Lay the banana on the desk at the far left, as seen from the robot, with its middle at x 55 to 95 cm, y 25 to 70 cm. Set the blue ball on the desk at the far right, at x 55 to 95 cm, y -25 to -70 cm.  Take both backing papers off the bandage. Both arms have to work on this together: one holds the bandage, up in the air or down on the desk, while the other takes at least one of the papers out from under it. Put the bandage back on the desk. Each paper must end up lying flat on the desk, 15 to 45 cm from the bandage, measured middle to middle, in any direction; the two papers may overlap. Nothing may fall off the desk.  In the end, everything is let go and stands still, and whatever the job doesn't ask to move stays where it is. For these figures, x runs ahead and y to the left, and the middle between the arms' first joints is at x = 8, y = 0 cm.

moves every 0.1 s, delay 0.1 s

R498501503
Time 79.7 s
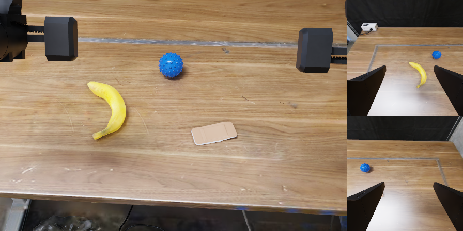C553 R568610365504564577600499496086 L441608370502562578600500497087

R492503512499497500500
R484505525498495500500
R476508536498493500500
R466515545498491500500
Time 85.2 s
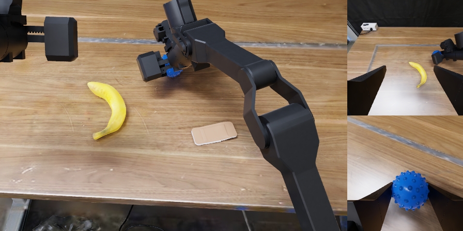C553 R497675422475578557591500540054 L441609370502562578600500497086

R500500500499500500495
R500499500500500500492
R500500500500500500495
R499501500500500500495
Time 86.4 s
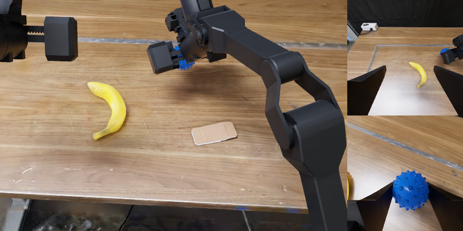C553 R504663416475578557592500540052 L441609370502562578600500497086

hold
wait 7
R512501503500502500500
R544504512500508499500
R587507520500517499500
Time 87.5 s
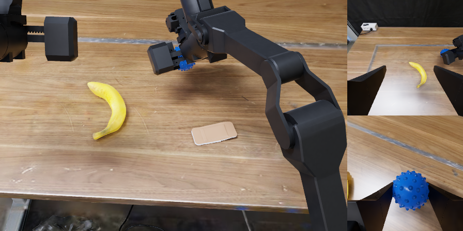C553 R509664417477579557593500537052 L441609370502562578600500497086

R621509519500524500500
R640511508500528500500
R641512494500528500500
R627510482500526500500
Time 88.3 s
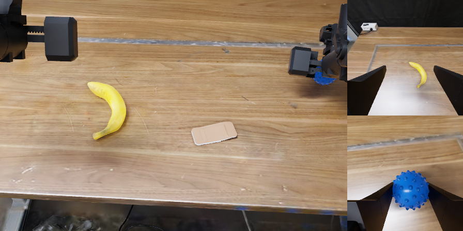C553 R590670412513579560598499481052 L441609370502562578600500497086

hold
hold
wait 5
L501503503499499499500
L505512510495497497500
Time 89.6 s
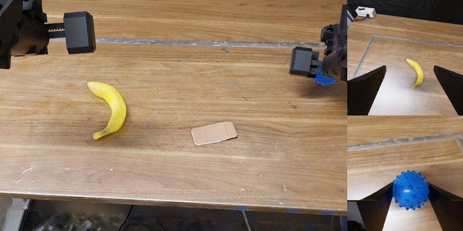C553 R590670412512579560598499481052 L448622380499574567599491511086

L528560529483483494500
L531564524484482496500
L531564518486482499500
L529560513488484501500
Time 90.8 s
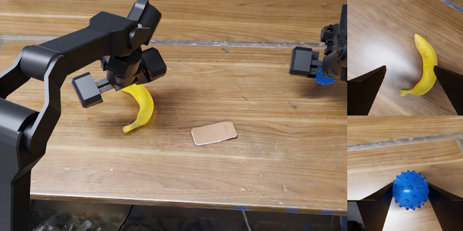C553 R590670412512579560598499481052 L468665391480591536586499551086

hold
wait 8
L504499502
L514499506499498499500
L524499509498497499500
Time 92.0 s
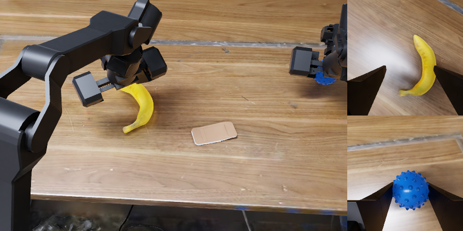C553 R590670412512579560598499481052 L470664392480591536586499551086

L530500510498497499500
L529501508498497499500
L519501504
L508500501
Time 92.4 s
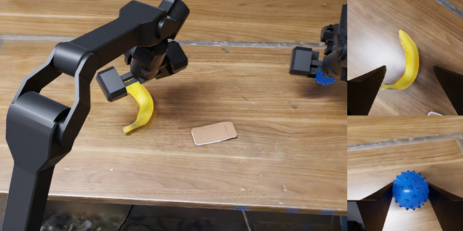C553 R590670412512579560598499481052 L481665395479592533584499555086

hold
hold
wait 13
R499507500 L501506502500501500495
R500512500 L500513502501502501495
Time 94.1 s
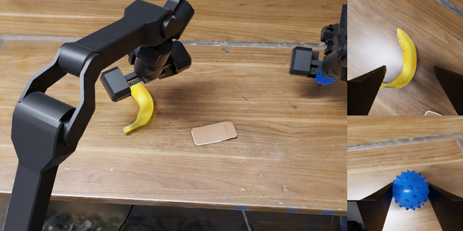C553 R590670412512579560598499481052 L481665395479592533584499555085

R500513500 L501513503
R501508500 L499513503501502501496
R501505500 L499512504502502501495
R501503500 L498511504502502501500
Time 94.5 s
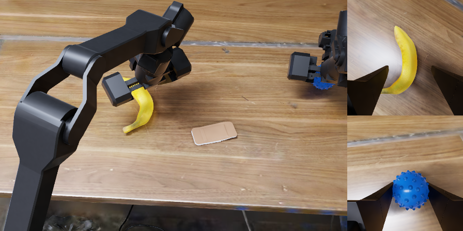C553 R589674412512579560598499481052 L481671396479591535586500552072

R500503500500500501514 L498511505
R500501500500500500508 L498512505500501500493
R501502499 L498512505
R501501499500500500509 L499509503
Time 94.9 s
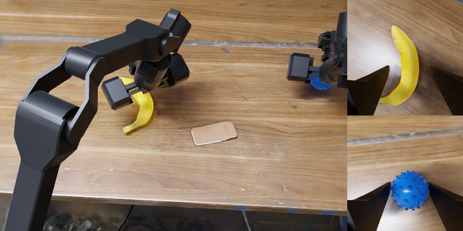C553 R589675412512579560598500481059 L480676398479591536586500551069

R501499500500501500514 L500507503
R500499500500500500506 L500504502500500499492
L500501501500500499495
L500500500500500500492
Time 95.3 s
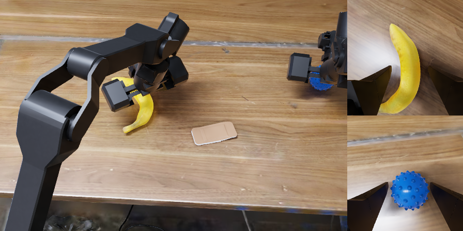C553 R589675412512579560598500481072 L480678399480591536586499551061

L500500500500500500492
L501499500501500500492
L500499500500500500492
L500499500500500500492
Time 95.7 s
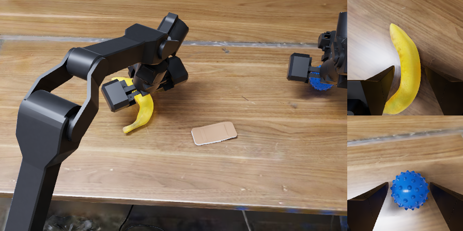C553 R589675412512579560598500481072 L480678399479591536586500551045

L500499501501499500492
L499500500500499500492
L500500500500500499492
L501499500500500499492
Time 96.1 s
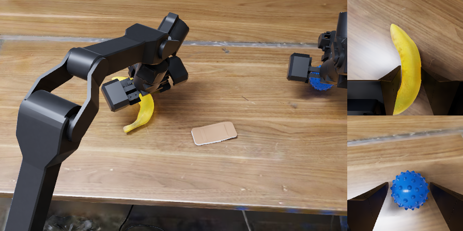C553 R589675412512579560598500481072 L480678399479591536586500551033

L500500500500500500492
L501499500500500500492
L500499501500500500492
L500500500500500500495
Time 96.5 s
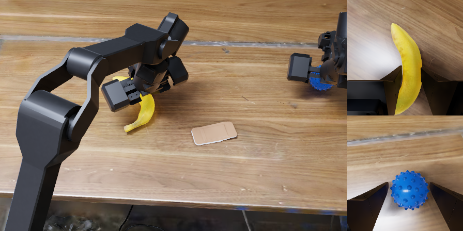C553 R589675412512579560598500481072 L480678399479591536586500551028

L500500500501500500495
R500498500500500500514 L501496500501500500506
R500494500500500500514 L500492499
R499490498500500500506 L499491500
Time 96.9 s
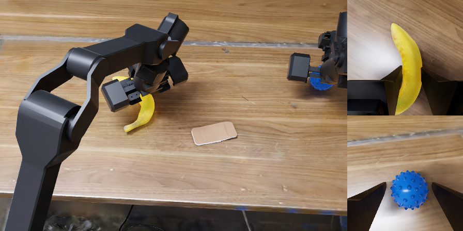C553 R589674412512579560598500481088 L480676398479591536586500551027

R499486497 L499494500
R499485495 L500496500
R498486495 L499495499
R499486495 L499495500
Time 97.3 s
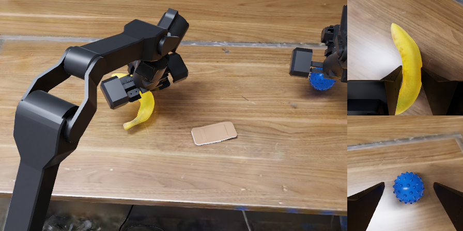C553 R589668410512579560598500481086 L480675398479591537586499551027

R499486495 L499495500
R500489496 L500496500
R498489495500503502500 L499496500
R496489495501506505500 L499495500
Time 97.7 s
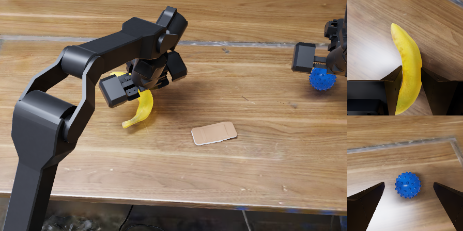C553 R589664408512579560598500480086 L479673398479591537586499551027

R495487494501507506500 L499494500
R496487494501507506500 L499494499
R497490495501505504500 L499495500
R496491494501505504495 L499496499
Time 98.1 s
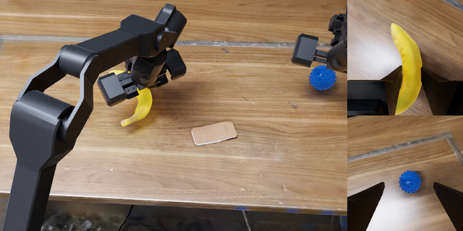C553 R587658406512579561595508471086 L478672398479591537586500551027

R494491492501506505495 L498495499
R493489491501507506494 L498495499
R494489491501507506500 L498495499
R496492493500505504500 L499496500
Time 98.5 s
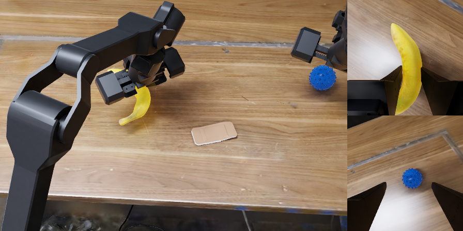C553 R585654403512579561592515463075 L478670398479591537586500551027

R495493493500505504492 L499495500
R496492493501505504495 L499496499
R495493493501506505500 L498495500
R495494493501505504500 L498496500
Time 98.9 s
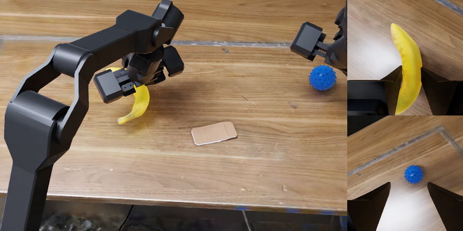C553 R583651401512579561588520456072 L477669397479591537586500551027

R495494494500504504500 L499496500
R496495494500504503500 L499496499
R497495496501503502500 L499498500
R497496496500503502495 L499498500
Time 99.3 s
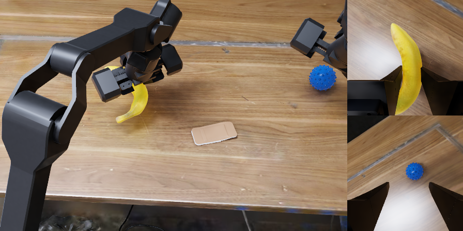C553 R581649398512579561584524452070 L476668397479591537586499551027

R498497496500503503495 L500497500
R498496496500503503492 L499498499
R497497497500502502495 L499498499
R498497497500502502495 L499498500
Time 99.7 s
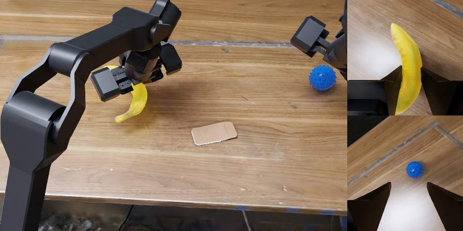C553 R581648397512579560581527448054 L476667397479591537586500551027

R497497497501502502500
R497497497 L501498500
R498498497500502502500 L499498499
R498496497 L499497500
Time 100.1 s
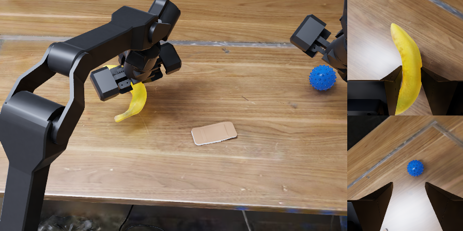C553 R580647396512579561580529447056 L476667397479591537586499551027

R498497497500503502500
R498496498501502502500 L499498500
R498498497500502502500 L499499499
R497498497500502502500
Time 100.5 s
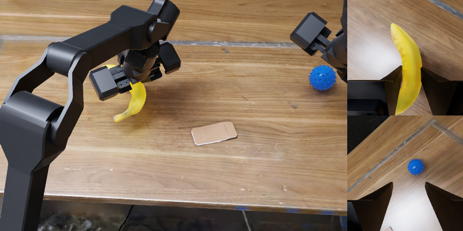C553 R579645395512579561577531444056 L475666397479591536586500551027

R498497498 L500498500
hold
hold
hold
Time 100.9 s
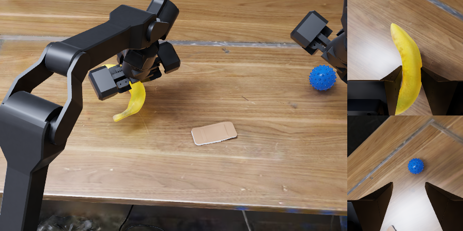C553 R578644394512579561576532443056 L475666397479591537586499551027

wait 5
L493500504
L476502516499500500500
L451506530
L429508537
L414509537
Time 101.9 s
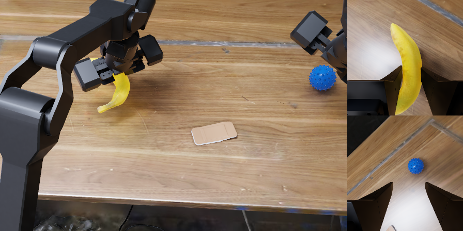C553 R578644394512579561576532443056 L458668407480591535586500551027

L407511532
L411510524501500502500
L425508514
L453505507
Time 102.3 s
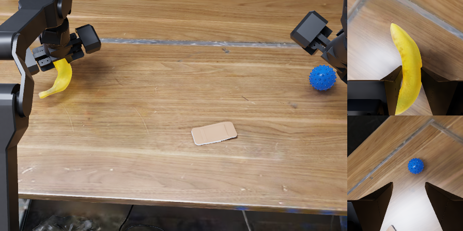C553 R578644394512579561576532443056 L423672418478591536586501551027

L481502503
L498501501
hold
hold
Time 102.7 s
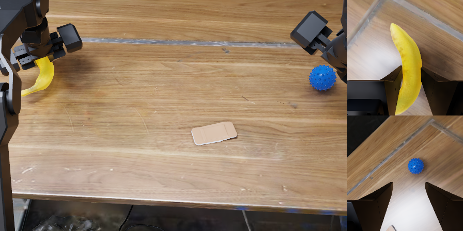C553 R578644394512579561576532443056 L419672419479591536586500551027

hold
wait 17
L500506500
L500513500
L501512501
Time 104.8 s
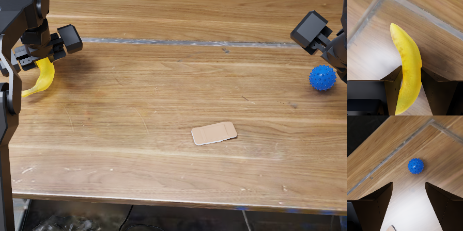C553 R578644394512579561576532443056 L419674419479591536586500551027

L500508500
L500505500
L501503500500500500514
L500502500500500500508
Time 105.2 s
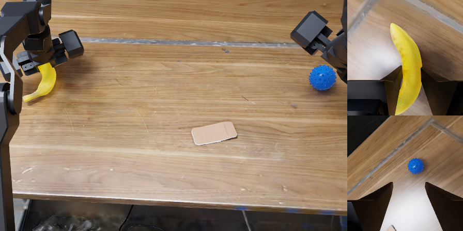C553 R578644394512579561576532443056 L419677419479591536586500551030

L500502499500500500517
L500501500500500500508
L500496500500500500527
L501493500500501500515
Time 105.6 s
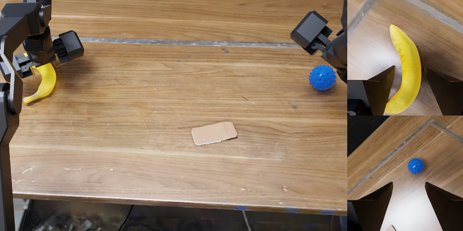C553 R578644394512579561576532443056 L419677419479591536586500551058

L501481499500501501522
L500471499500500500509
L504467494502493497507
L508470489503486494500
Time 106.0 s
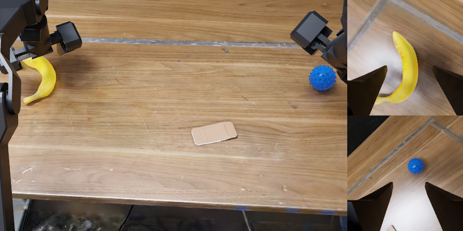C553 R578644394512579561576532443056 L419667418479591536585499553080

L512475484504482492493
L514477481504482492495
L515477480505482492492
L516478480504482492495
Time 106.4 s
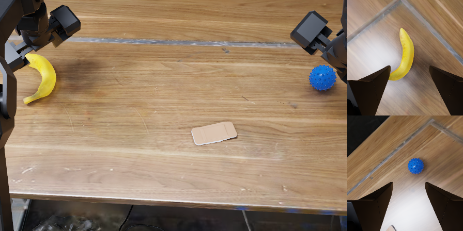C553 R578644394512579561576532443056 L424657411479591536567486573072

L515479479504482493492
L515479479504482493496
L509489487502490496492
L502496495501497498500
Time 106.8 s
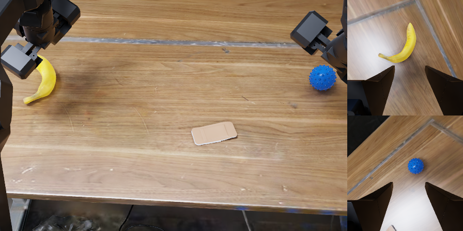C553 R578644394512579561576532443056 L430649404479591536547477585057

hold
hold
hold
hold
